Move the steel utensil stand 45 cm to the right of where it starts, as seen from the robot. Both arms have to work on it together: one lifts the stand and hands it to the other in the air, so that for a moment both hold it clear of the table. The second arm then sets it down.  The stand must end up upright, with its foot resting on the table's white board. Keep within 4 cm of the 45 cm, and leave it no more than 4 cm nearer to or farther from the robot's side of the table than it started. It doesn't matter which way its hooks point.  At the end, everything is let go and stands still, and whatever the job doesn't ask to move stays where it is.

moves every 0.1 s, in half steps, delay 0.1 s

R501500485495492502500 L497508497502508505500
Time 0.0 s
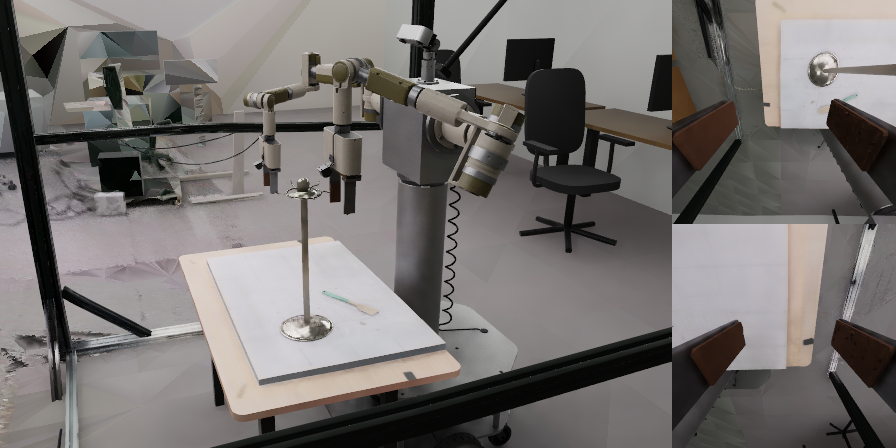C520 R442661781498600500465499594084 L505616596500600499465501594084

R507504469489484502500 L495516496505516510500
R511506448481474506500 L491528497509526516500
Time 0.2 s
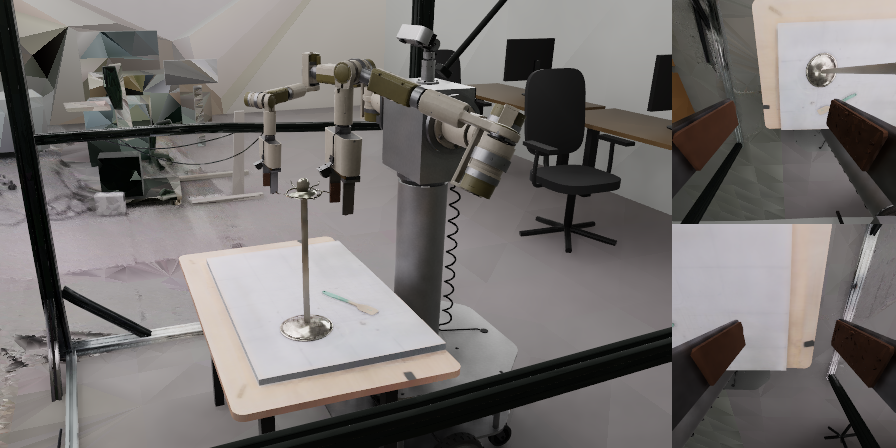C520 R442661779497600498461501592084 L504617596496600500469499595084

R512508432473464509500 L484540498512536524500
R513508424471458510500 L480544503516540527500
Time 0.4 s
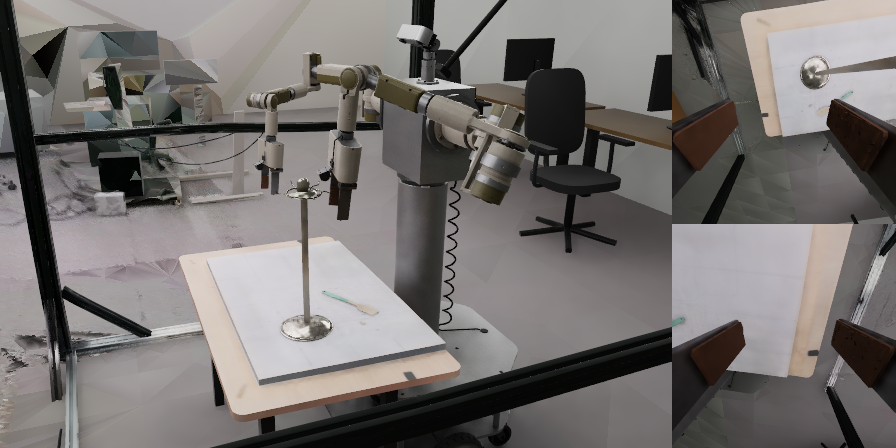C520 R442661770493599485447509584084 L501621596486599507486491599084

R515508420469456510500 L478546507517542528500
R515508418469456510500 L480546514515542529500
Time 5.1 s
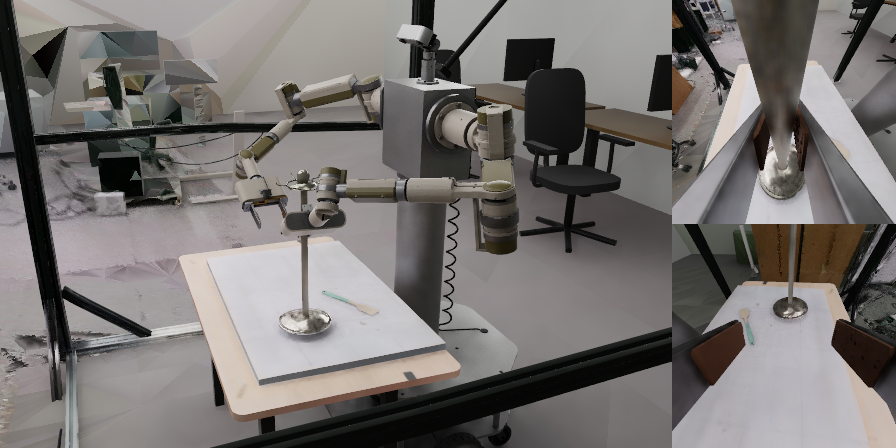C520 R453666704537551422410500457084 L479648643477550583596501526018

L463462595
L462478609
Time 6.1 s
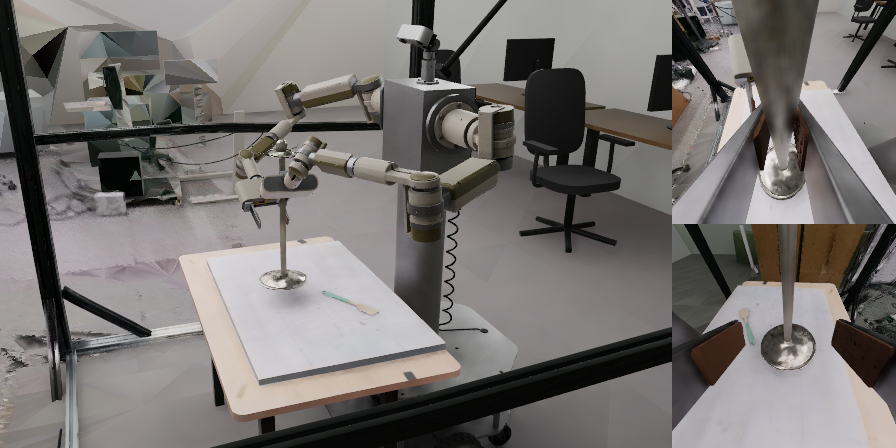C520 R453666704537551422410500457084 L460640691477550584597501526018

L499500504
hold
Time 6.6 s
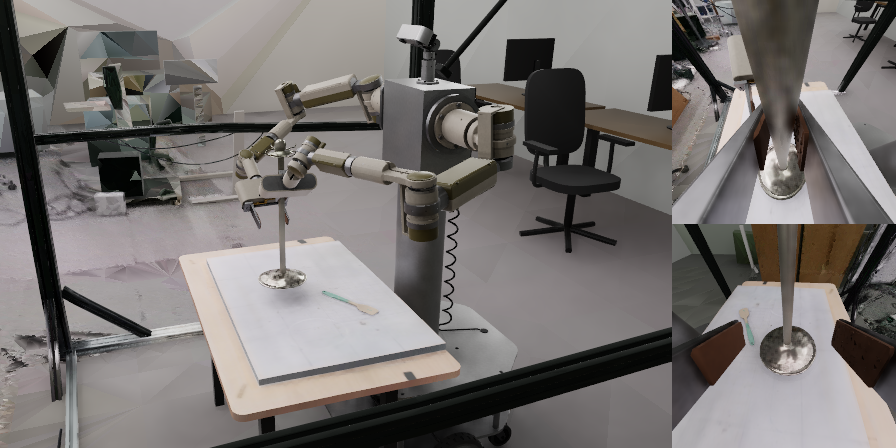C520 R453666704537551422410500457084 L460640692477550584597501526018

R512508473500500500465
R525512450500500500487
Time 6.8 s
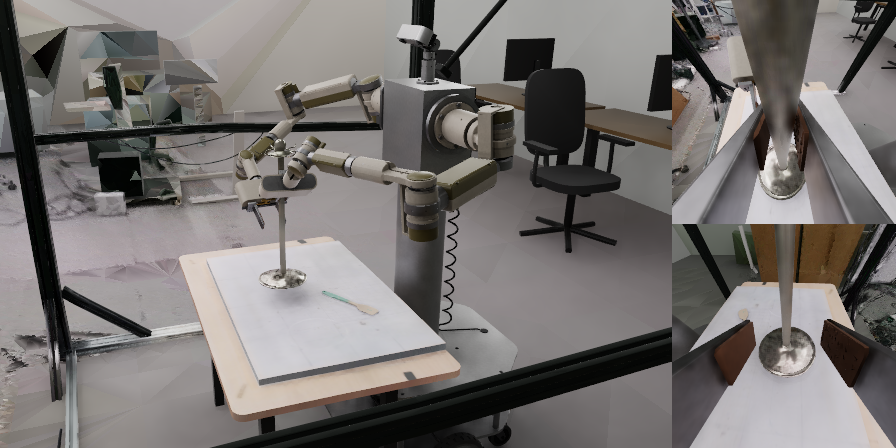C520 R454666702537551422410500457057 L460640692477550584597501526018

R531514433
R532510437
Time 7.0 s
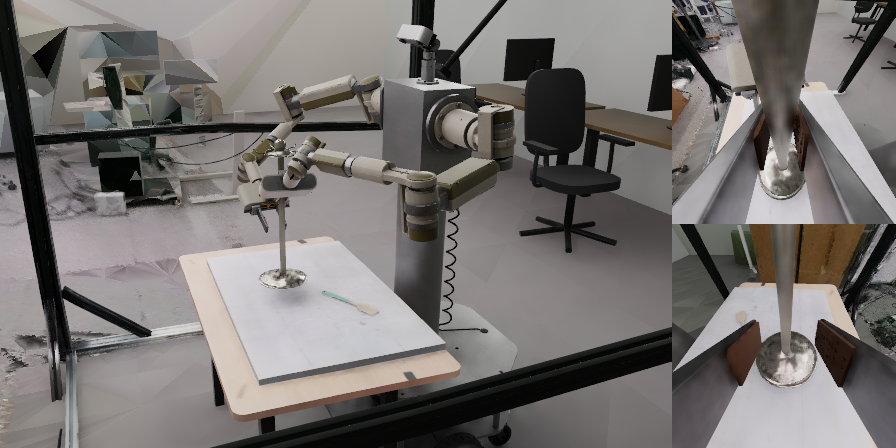C520 R456667696536551422409500458051 L460640692477550584597501526018

R529506445
R522504459
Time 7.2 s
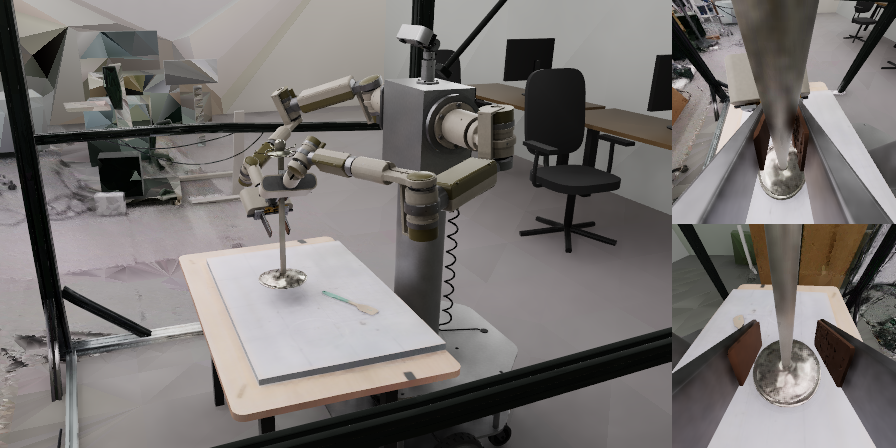C520 R459668689536551422409500458050 L460640692477550584597501526018

R517502470
R510500485500498500460
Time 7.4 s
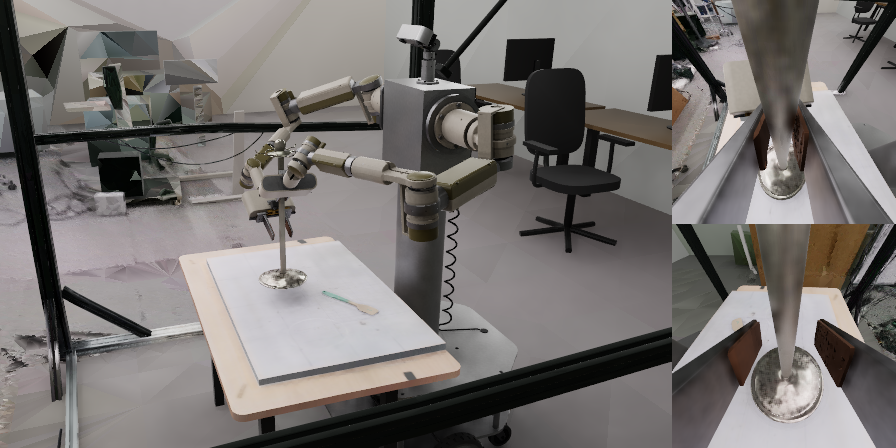C520 R461669685537551422410500457050 L460640692477550584597501526018

R504500495498498499460
R498500499500500500472
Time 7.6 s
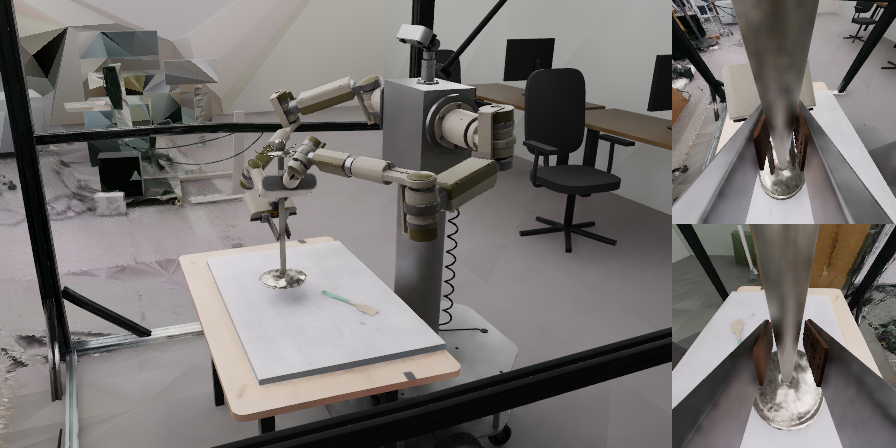C520 R462669684537550422410499457023 L459640692477550584597501526018

R500500500500502500483
R500500500501502498483
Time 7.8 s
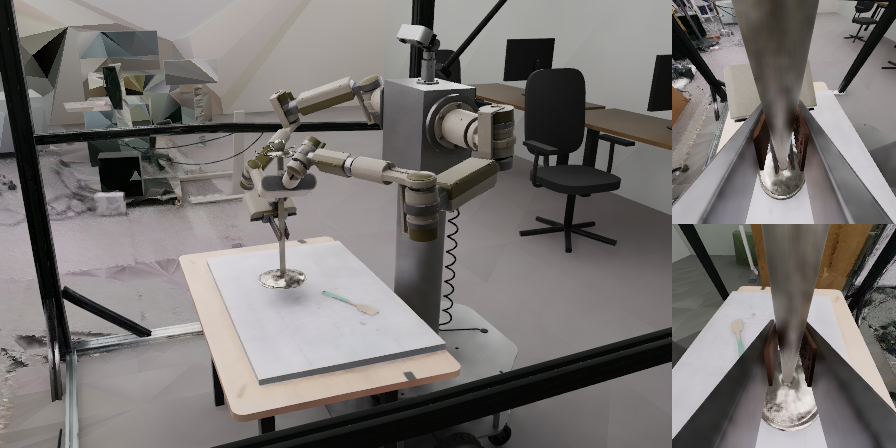C520 R462669684537550422410499456018 L459641692477550584597501526018

R499502502501500498483
hold
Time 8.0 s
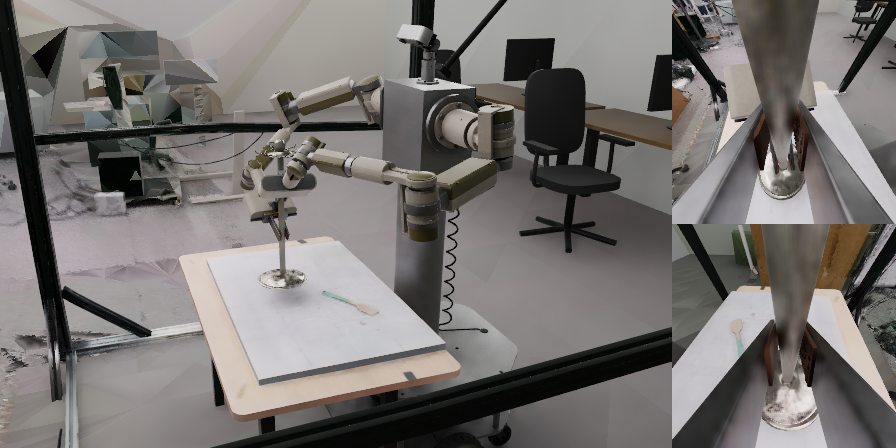C520 R462669684537550422410499456018 L459641692477550584597500526018

hold
hold
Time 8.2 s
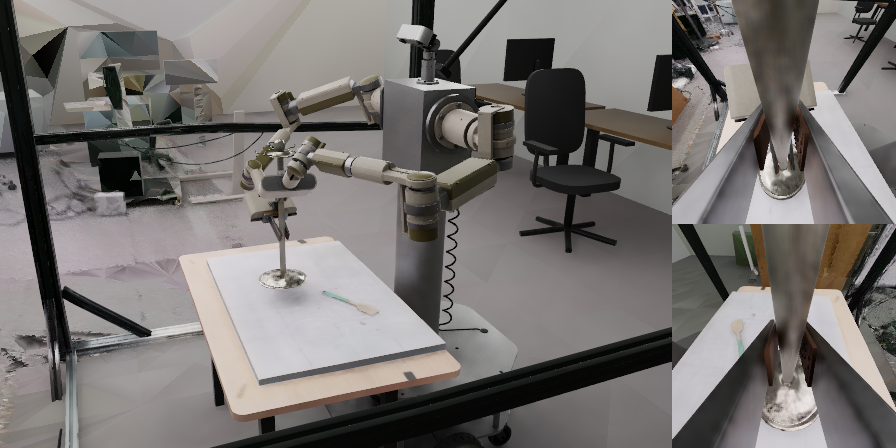C520 R462669684537550422410499456018 L459640692477550584597500526018

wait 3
R500500500500500500505 L500500500500500500521
L501500503500500500521
L500500500500500500510
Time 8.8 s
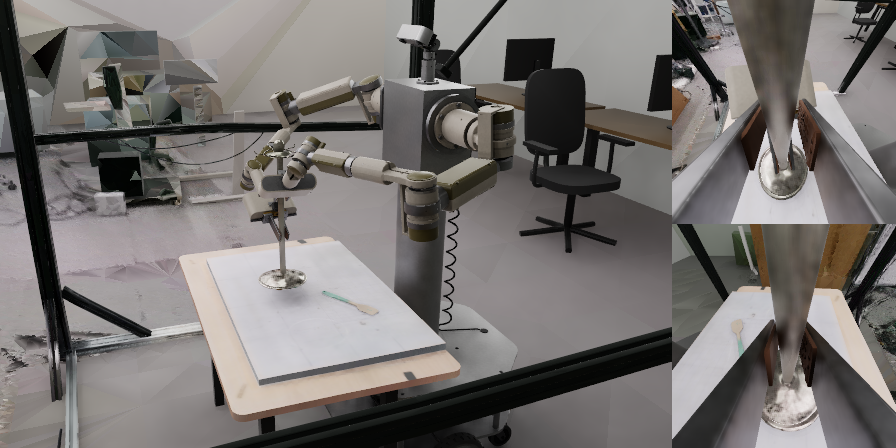C520 R462670684537550422410500457018 L459640692477550584596500526033

hold
hold
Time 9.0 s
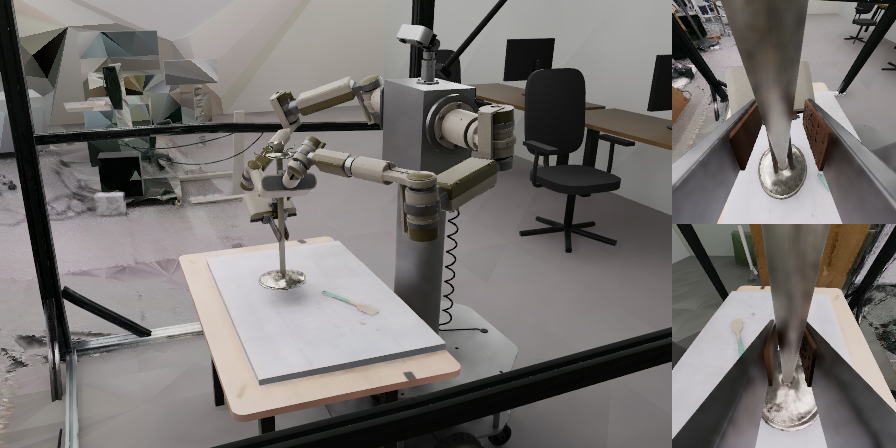C520 R462670684537550422410500457018 L459640692477550584596500526038

hold
R494498515 L505498487500500500540
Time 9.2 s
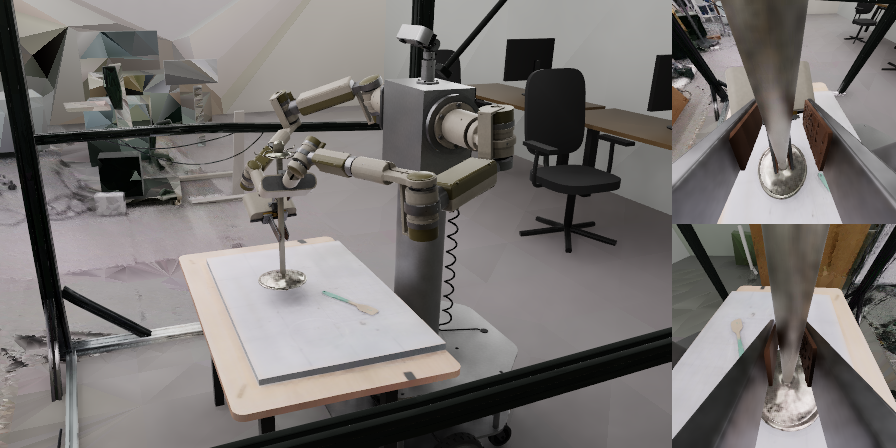C520 R462670684537550422410500457018 L459640692477550584596500526038

R488498532 L509496471500500500540
R478500558 L510494455500498500523
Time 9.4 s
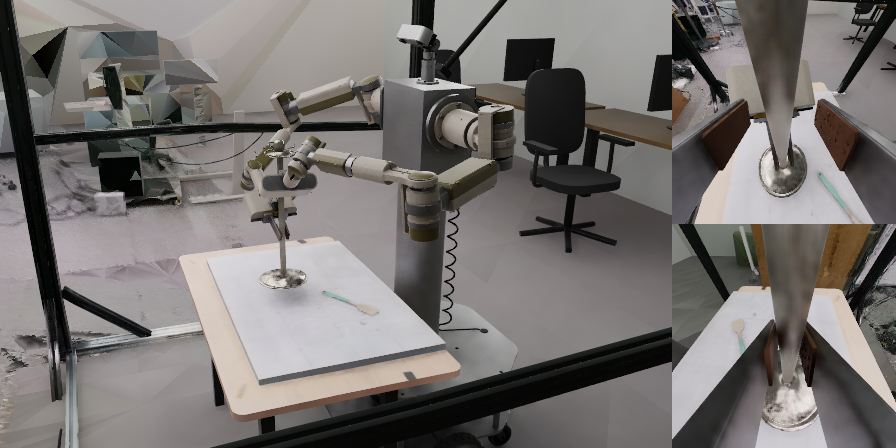C520 R462669686538550422410500457018 L460640690477550584597500526069

R470500581 L513494447500498500506
R461502601 L513494443
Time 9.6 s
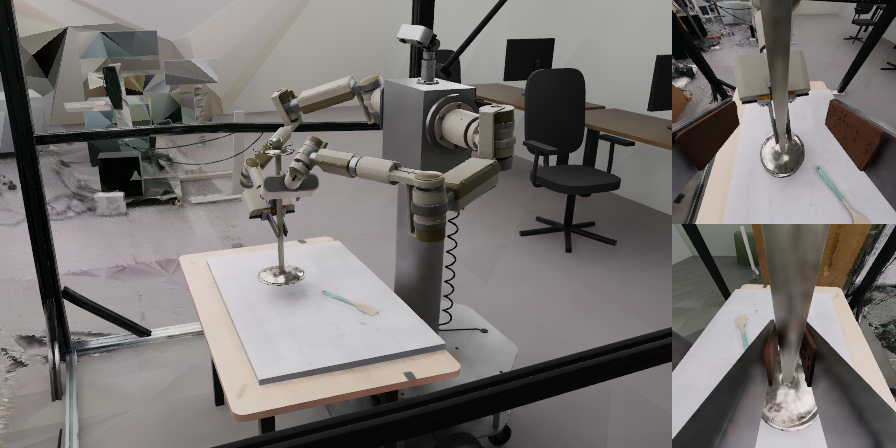C520 R460669693538550422410500456018 L461639686477550584596500527082

R458504614 L511492440
R456510620 L510494450
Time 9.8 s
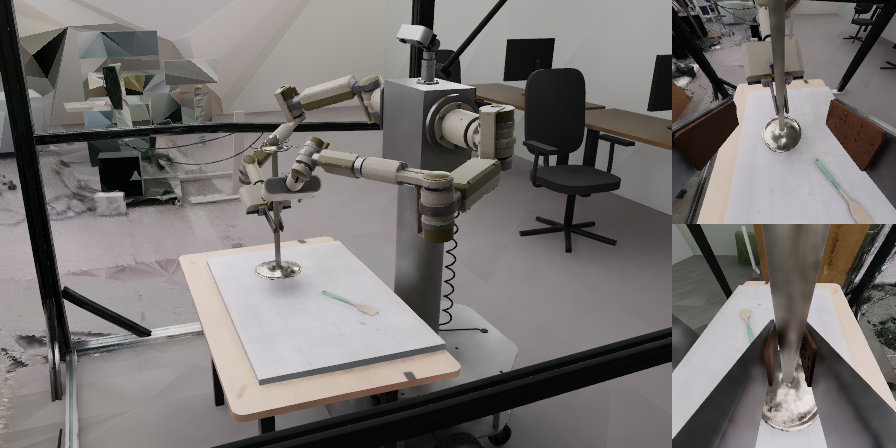C520 R455669708538550422410500456018 L463638678477550584596500526083

R454514619 L508496462
R457524610 L505498481
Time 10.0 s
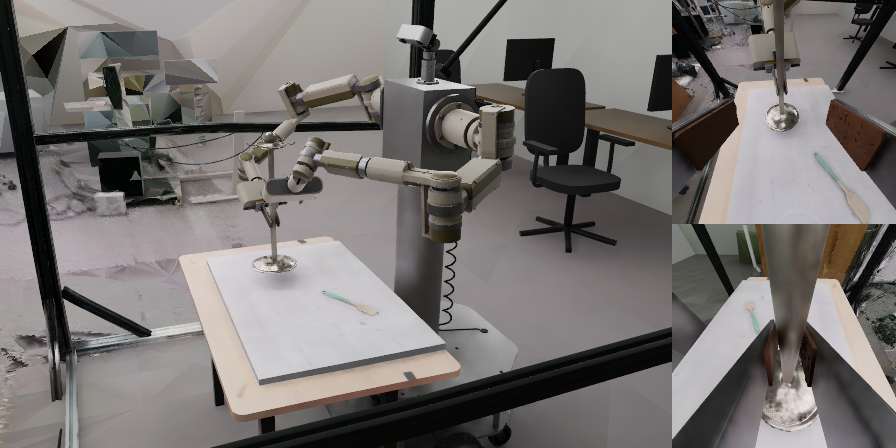C520 R451670717538550422410500456018 L464638675477550584596500527083

R463534599 L500498494
R474540571
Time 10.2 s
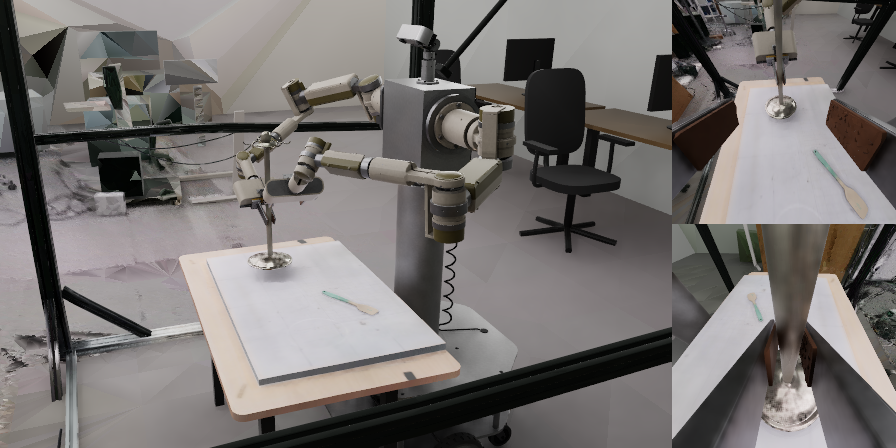C520 R447673729538550422410500456018 L464638673476550584596500527083

R481540544
R494534523
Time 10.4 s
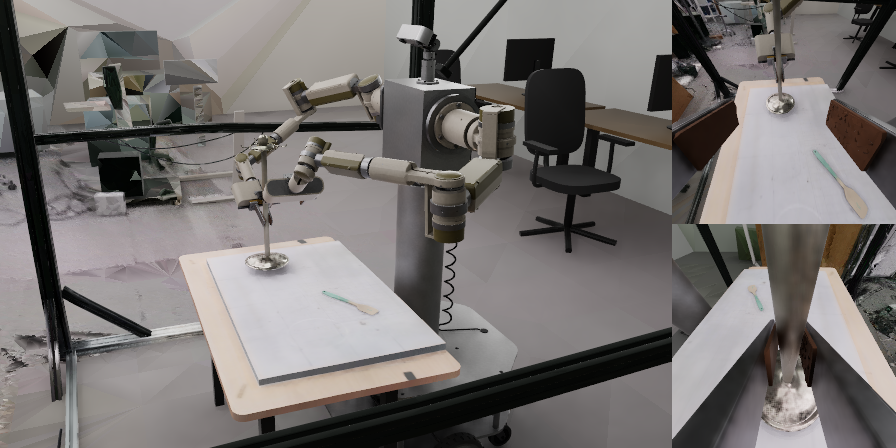C520 R444677736537550422410500457018 L464638673476550584596500527083

R498530512
R498522506
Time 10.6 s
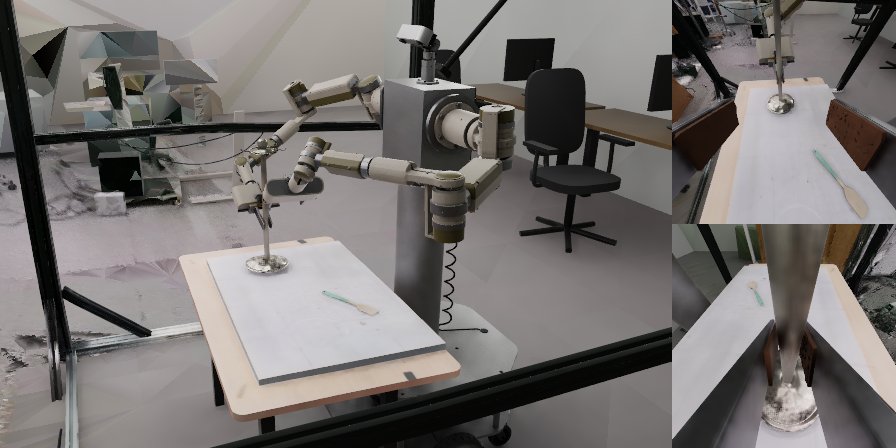C520 R443681738537551422410500457018 L464638673476550584596500527083

R500516500
R503508499
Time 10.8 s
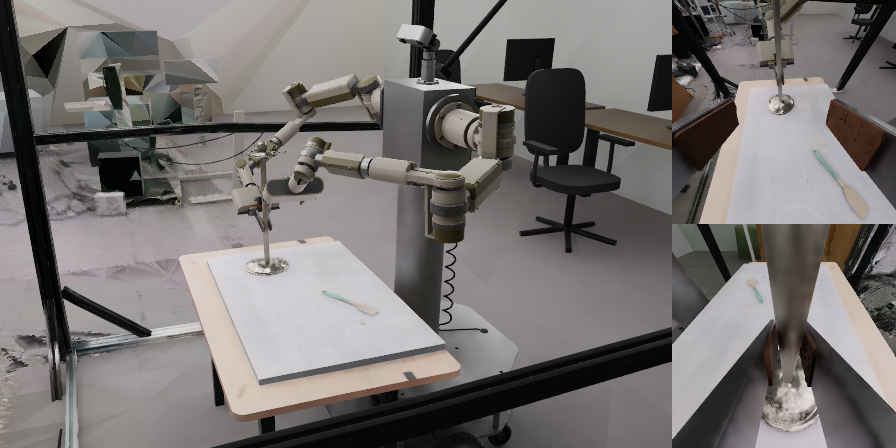C520 R443683739537550422410500457018 L464638673476550584596500527083

hold
hold
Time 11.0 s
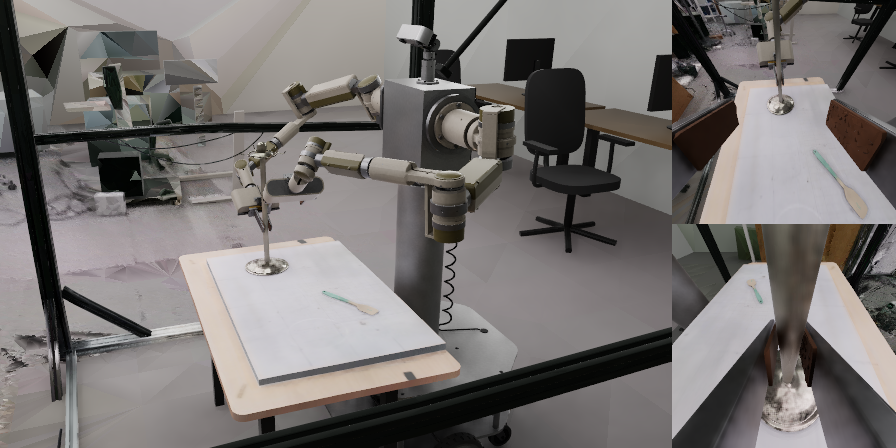C520 R443683738537550422409500457018 L464638673476550584596500527083

hold
R500500500499500502524
R500500500499500502524
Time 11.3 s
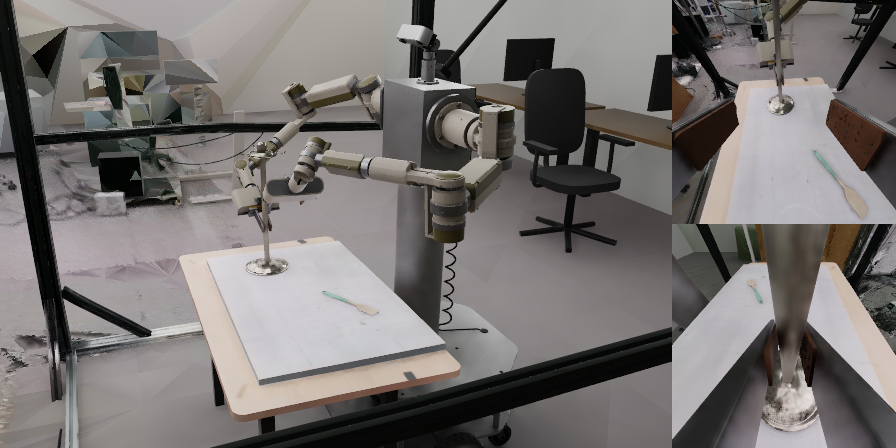C520 R443683738537550422410500457026 L464638673476550584596500527083

R499502502503500499507
hold
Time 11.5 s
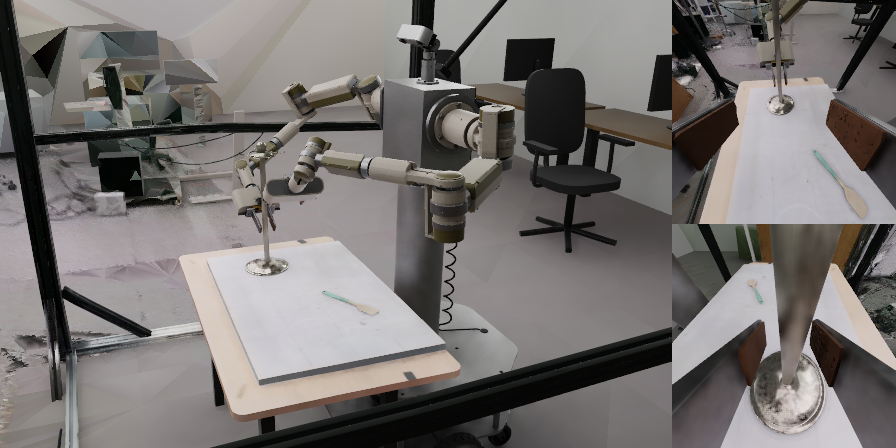C520 R444683738537550422410500457041 L464638673476550584596500527083

hold
hold
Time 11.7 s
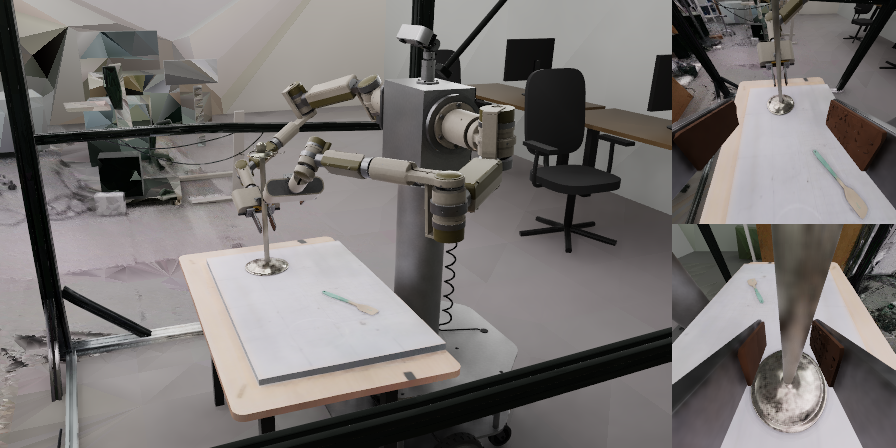C520 R444683738537550422410500457041 L464638673476550584596500527083

R492498516500500500540
R483498534500500500540
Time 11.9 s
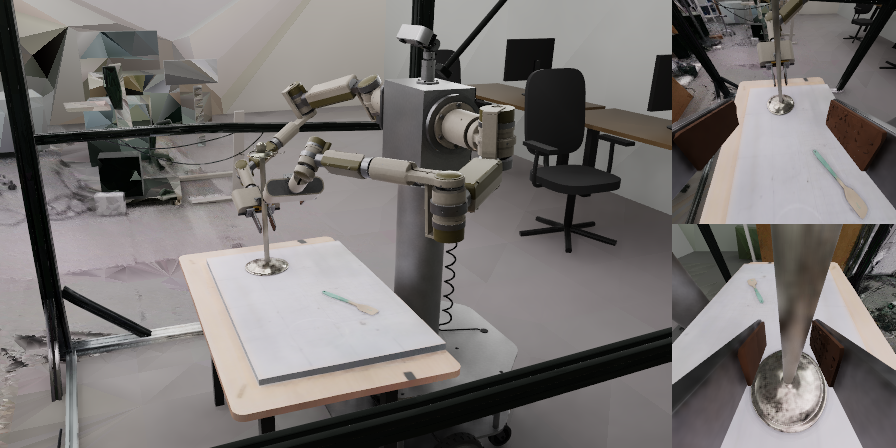C520 R444683739538550422410500457052 L464638673476550584596500527083

R472490558500500500520
R463482578
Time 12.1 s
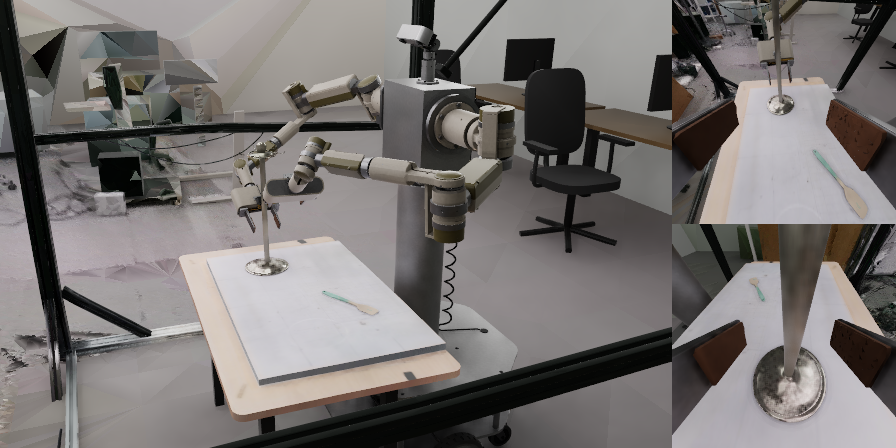C520 R442683743538550422410500456082 L464638673476550584596500527083

R458470578
R460460575
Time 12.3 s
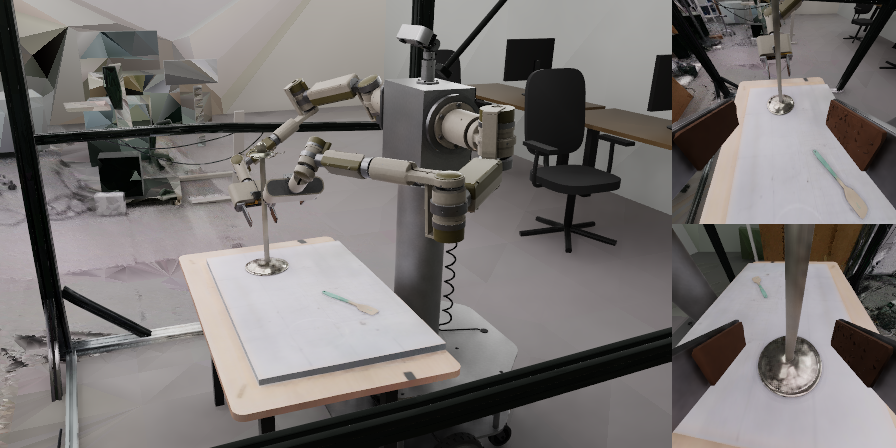C520 R438680752538550422410501456083 L464638673476550584596500527083

R468464557
R477472538
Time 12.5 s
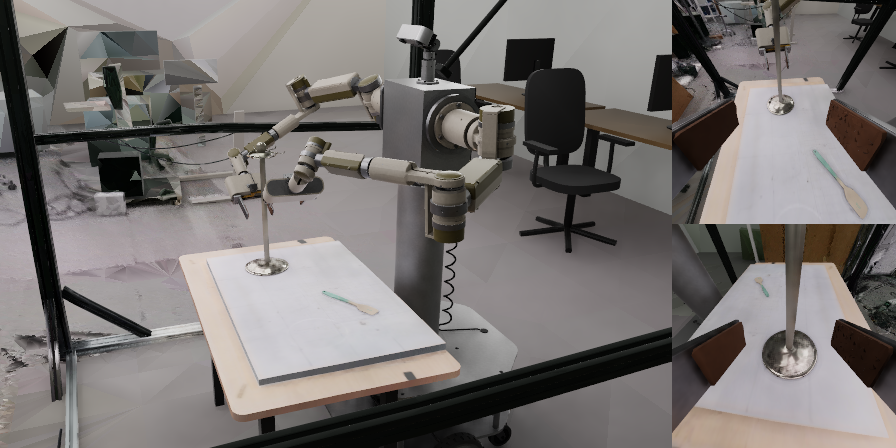C520 R433675760538550422410501456083 L464638673476550584596500527083

R489486519
R496498505
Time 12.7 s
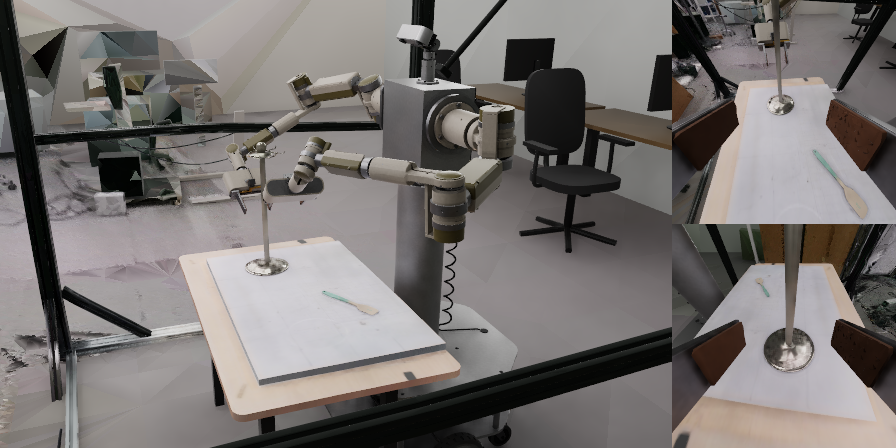C520 R433674762538550422410501456083 L464638673476550584596500527083

hold
hold
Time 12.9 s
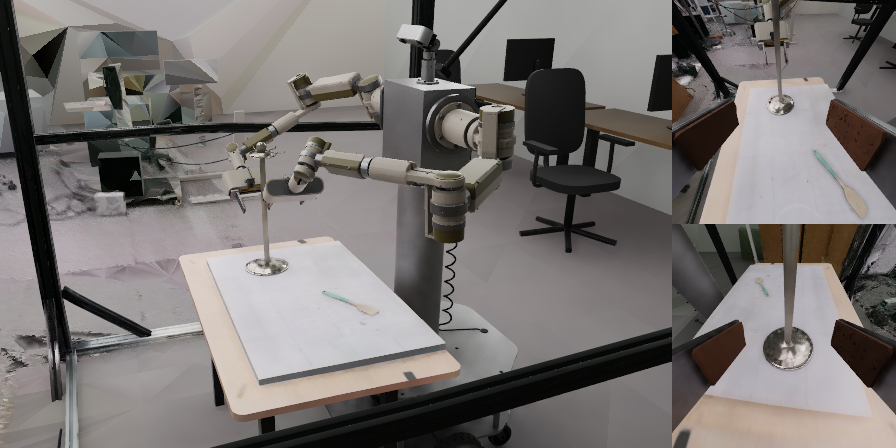C520 R432673763538550422410500457083 L464638673476550584596500527083

hold
hold
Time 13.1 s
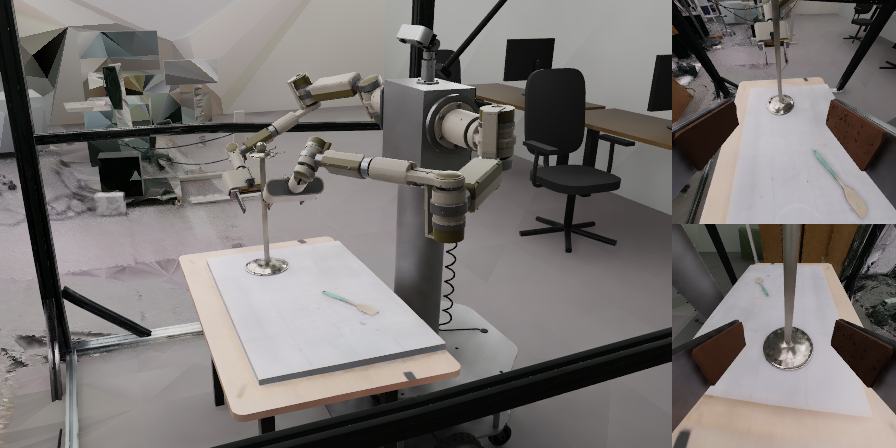C520 R432673763538550422410500457083 L464638673476550584596500527083

hold
hold
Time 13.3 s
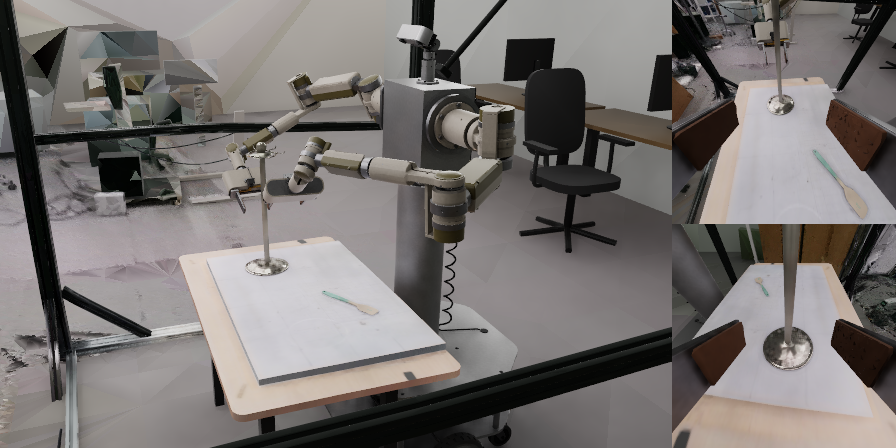C520 R432673763538550422410500457083 L464638673476550584596500527083

hold
hold
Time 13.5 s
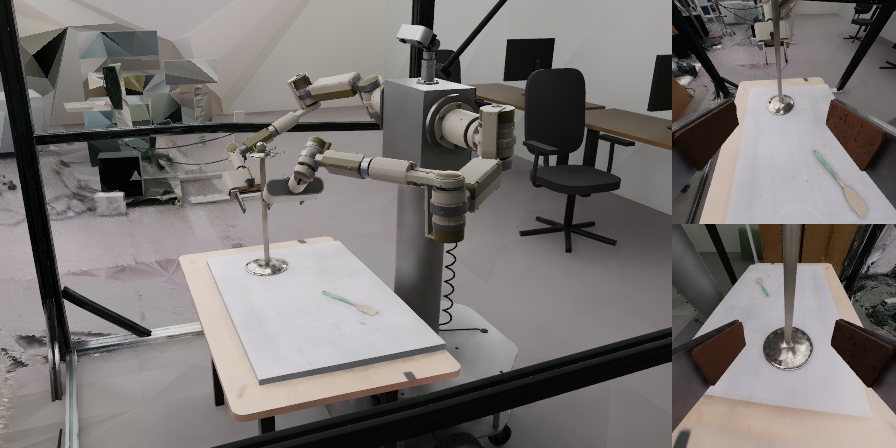C520 R432673763538550422410500457083 L464638673476550584596500527083

hold
hold
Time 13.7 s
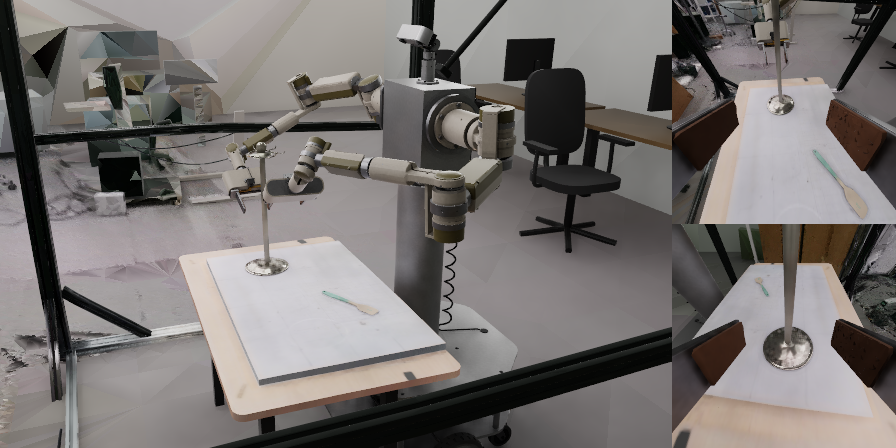C520 R432673763538550422410500457083 L464638673476550584596500527083

hold
hold
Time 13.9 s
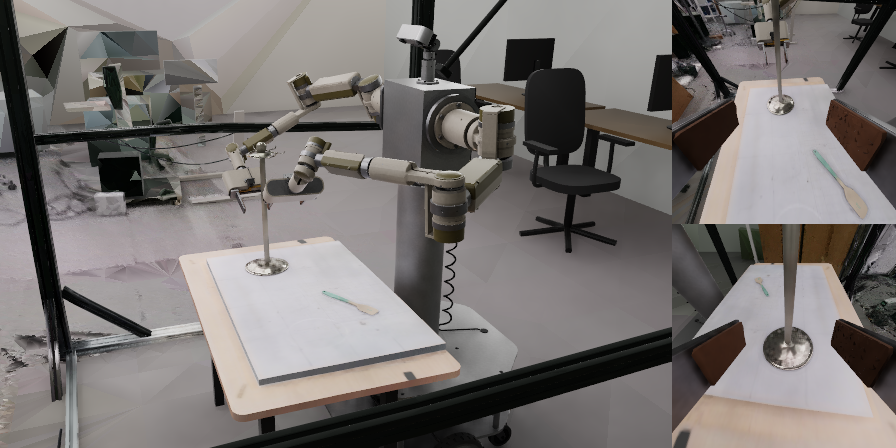C520 R432673763538550422410500457083 L464638673476550584596500527083

done
